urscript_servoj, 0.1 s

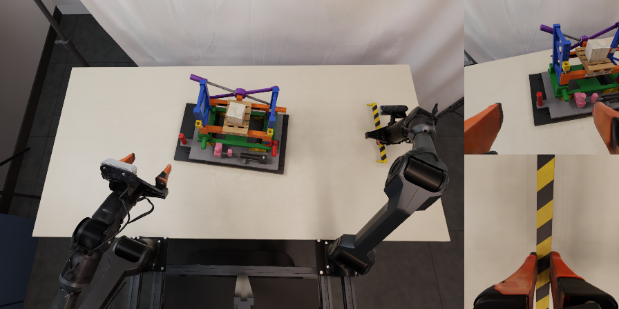R joints -28 124 -85 7 51 -33, 387 -496 47, 14 -1 -99, 1 -100 1, 14. L joints -12 36 -36 4 36 -4, 214 234 296, 84 -25 -48, -29 -96 -1, 91. Camera 2 -3 980, 33 3 -94, 2 -100 -3
servoj([-0.4898, 2.1596, -1.4773, 0.1203, 0.8837, -0.5816]) # right
rq_move(220) # right
servoj([-0.2107, 0.6314, -0.6340, 0.0722, 0.6307, -0.0765]) # left
rq_move(22) # left

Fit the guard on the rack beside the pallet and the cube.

servoj([-0.4555, 1.9966, -1.4104, 0.1936, 0.9657, -0.5370]) # right
rq_move(255) # right
rq_move(20) # left
